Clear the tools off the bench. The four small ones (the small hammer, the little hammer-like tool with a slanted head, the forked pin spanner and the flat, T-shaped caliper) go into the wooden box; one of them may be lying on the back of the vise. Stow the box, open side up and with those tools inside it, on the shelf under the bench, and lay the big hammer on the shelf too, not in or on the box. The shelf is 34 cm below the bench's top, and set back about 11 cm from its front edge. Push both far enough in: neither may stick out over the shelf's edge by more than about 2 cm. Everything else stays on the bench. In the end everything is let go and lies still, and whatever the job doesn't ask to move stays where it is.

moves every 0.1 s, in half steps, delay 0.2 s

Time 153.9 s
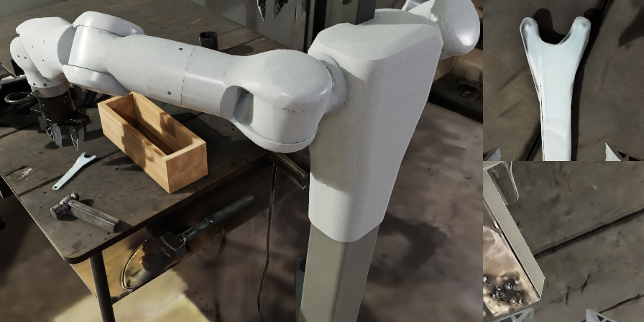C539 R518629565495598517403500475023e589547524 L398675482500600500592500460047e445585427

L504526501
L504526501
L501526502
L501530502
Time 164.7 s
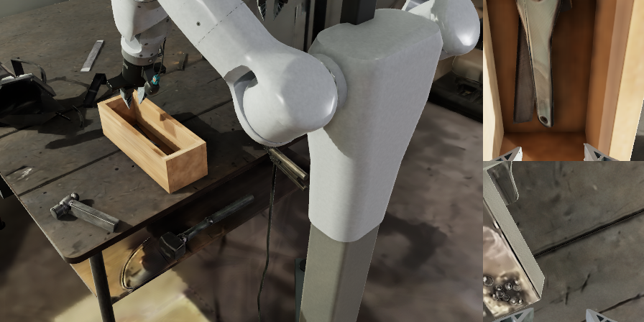C539 R518629565495598517403500475023e589547524 L429659504474594521427495431028e464549431

L430530262462452503500e461516401
L469530296468462498500e470520414
L494522369478478497500e482516442
L503510447490492498500e492508475
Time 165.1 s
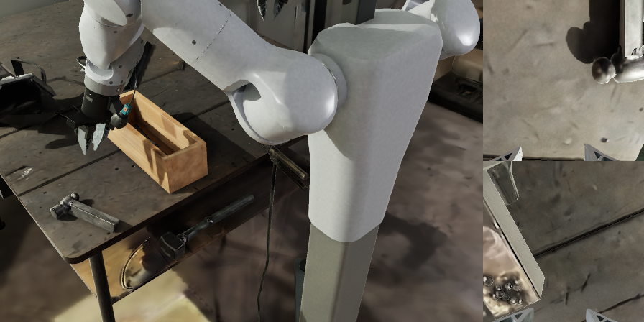C539 R518629565495598517403500475023e589547524 L413664459469594486452472417028e458551417

L501504488
hold
hold
hold
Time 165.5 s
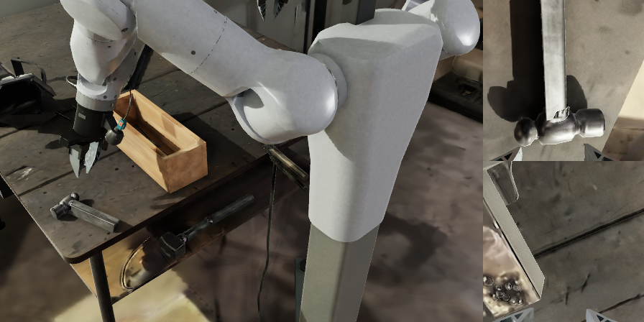C539 R518629565495598517403500475023e589547524 L413665452470594481455469416029e456553411

L499512496500500500508
L498524491500500500508
L499530487500498500506
L499532487
L499532487
L497532487
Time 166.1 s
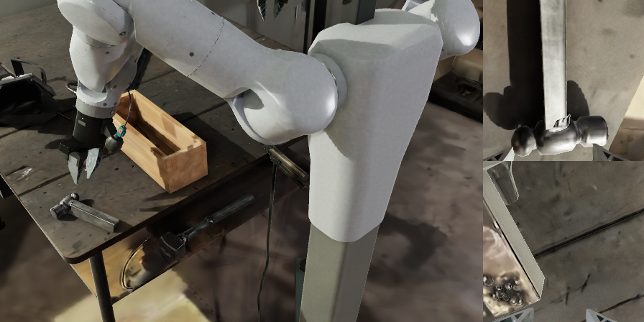C539 R518629565495598517403500475023e589547524 L413670451470594482456469416036e454554412

L497530487
L499522489
L496522491
L494526492
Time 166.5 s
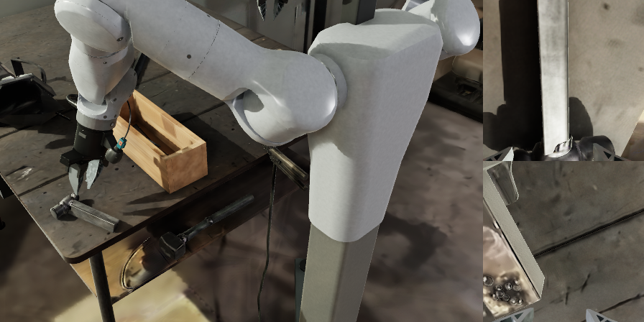C539 R518629565495598517403500475023e589547524 L413675449470594481456469416036e453557412

L495530488
L495530488
L493530488
L492532490
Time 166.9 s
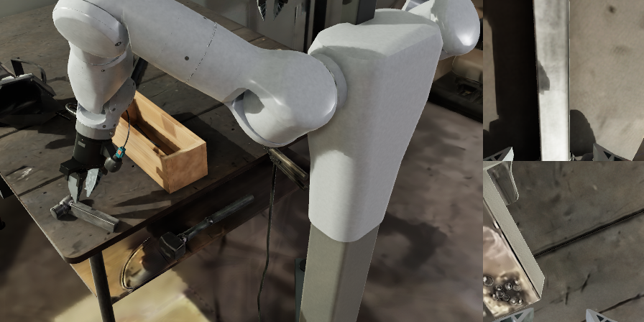C539 R518629565495598517403500475023e589547524 L411680448470594482455469416036e451560413

L494532490
L498522493
L499514496
L498514500
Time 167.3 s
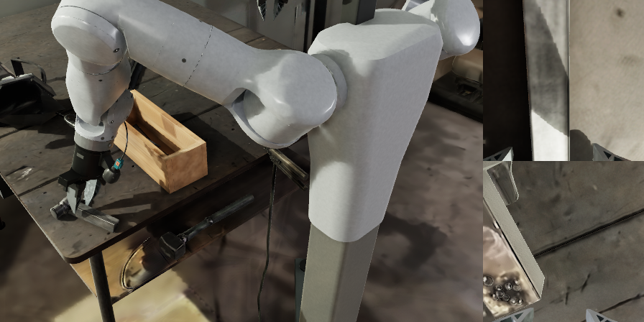C539 R518629565495598517403500475023e589547524 L410685446470594481456469416036e450563414

L500510500500500500488
L500504500500500500488
L500502498500500500493
hold
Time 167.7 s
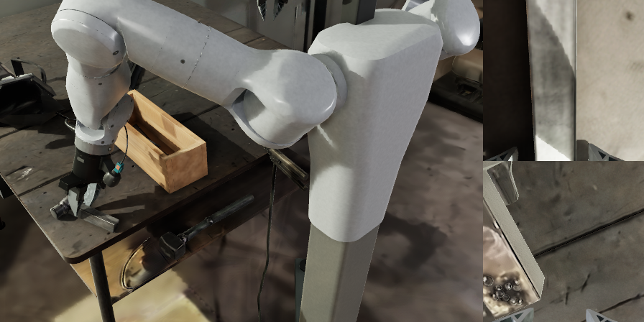C539 R518629565495598517403500475023e589547524 L410687446470594481456469416026e449564415

hold
hold
L500502498500500500475
L500502498500500500475
L502502500500500498485
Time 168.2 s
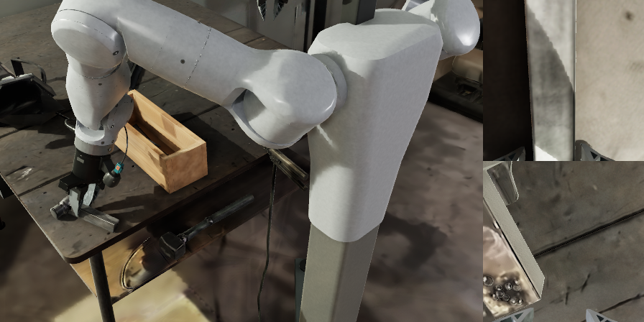C539 R518629565495598517403500475023e589547524 L410687446470594481456469416016e449564415

L502502500500500498485
L502500500500500500485
L502488500
L502478500
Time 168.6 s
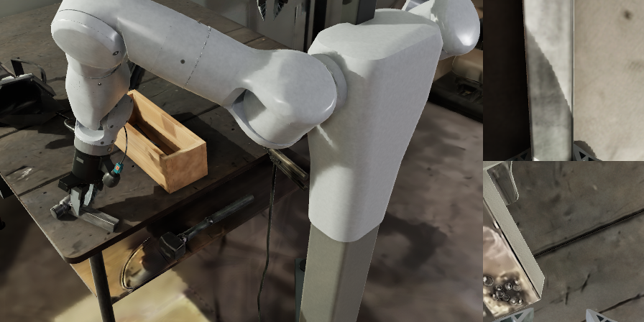C539 R518629565495598517403500475023e589547524 L410687446470594481456469416016e449564414

L496466501
L493462502
L495466503
L495468503
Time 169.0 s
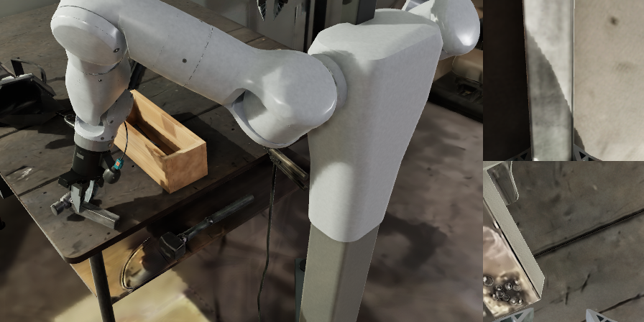C539 R518629565495598517403500475023e589547524 L411682445471594481455469416016e450561413

L495466503
L493462502
L495462505
L495466503
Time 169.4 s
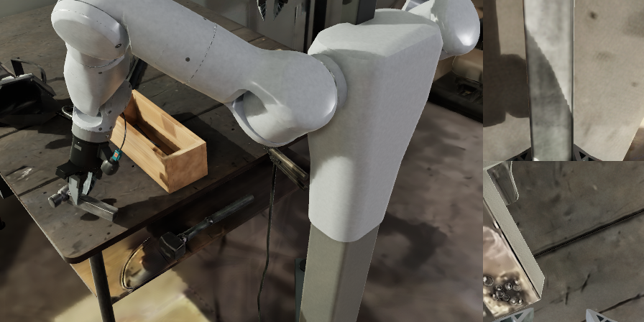C539 R518629565495598517403500475023e589547524 L411677445471594481455469416016e452558411

L495478503
L493488502
L496494501
L495494503
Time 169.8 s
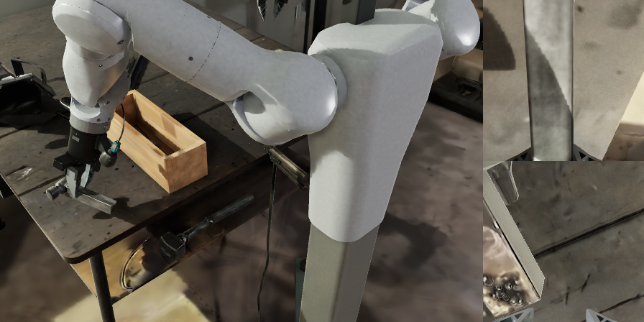C539 R518629565495598517403500475023e589547524 L411673446471594481455469416016e453556409

L495494503
L495494503
L495494503
L497496503
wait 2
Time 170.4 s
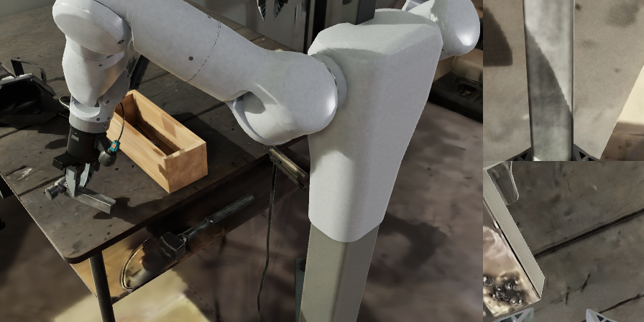C539 R518629565495598517403500475023e589547524 L410673446470594481456469416016e453556409

L495490530504504499490e501498513
L492468612513520499490e506492541
L507442710524538496490e516490576
L548426776533550490490e524492601
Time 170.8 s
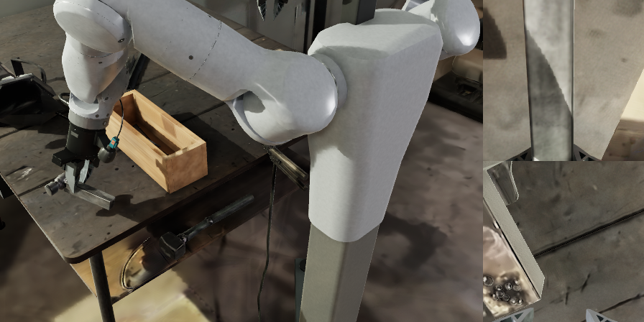C539 R518629565495598517403500475023e589547524 L409670455470594487451473417016e455555414

L595422784533552486490e529496604
L622436737527548482490e529504590
L598460653518532486490e520506561
L541486558506512493490e508504527
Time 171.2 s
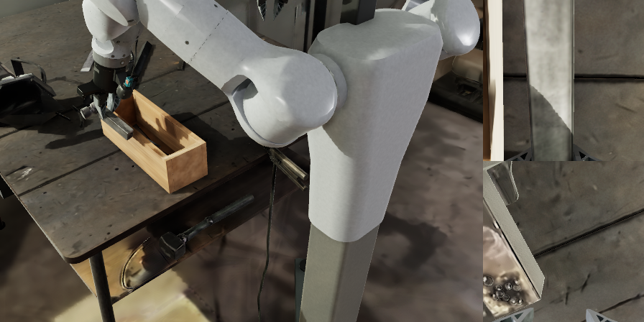C539 R518629565495598517403500475023e589547524 L428654511482597519422498438016e459554430

L510500511
L500504500
L500504500
L500504498
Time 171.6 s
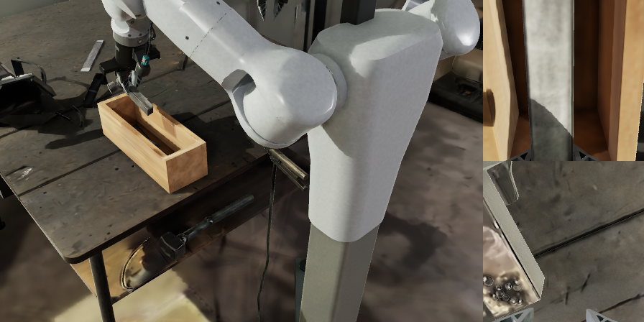C539 R518629565495598517403500475023e589547524 L431653516484597521420500440016e460555435

hold
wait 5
L500512500
L500524498
L500530498
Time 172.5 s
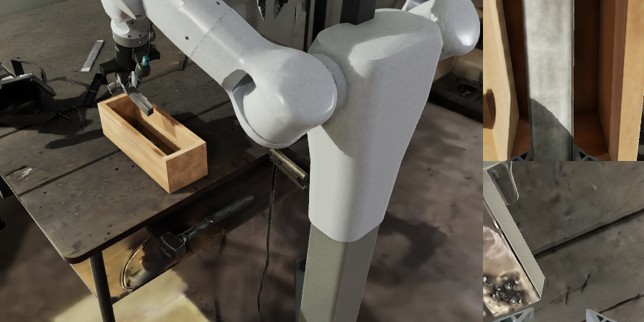C539 R518629565495598517403500475023e589547524 L431654515485597521420500440016e460555435

L502530499500502500490
L502530499
L501532496
L501532496
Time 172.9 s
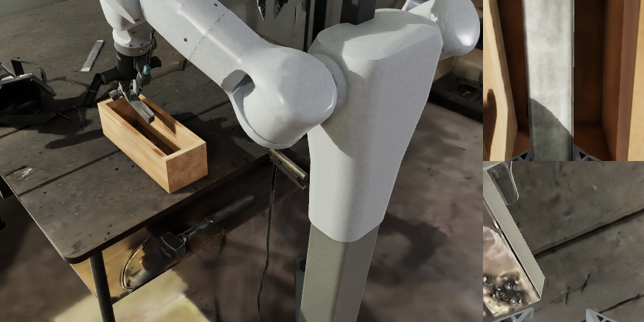C539 R518629565495598517403500475023e589547524 L431660515485597521419500441016e459558436

L500518498
L500518500
L500524502
L500530500
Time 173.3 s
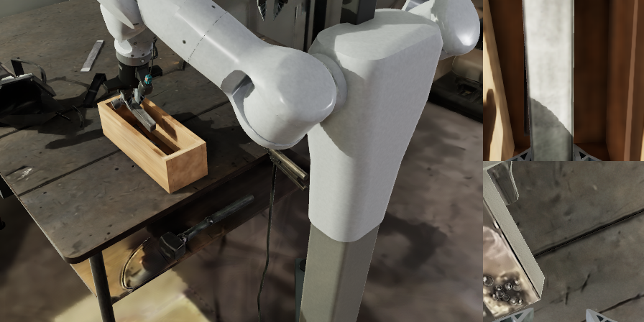C539 R518629565495598517403500475023e589547524 L431664515485597521419501441016e458560437

L500530500
L498530501
L500530502
L500528502
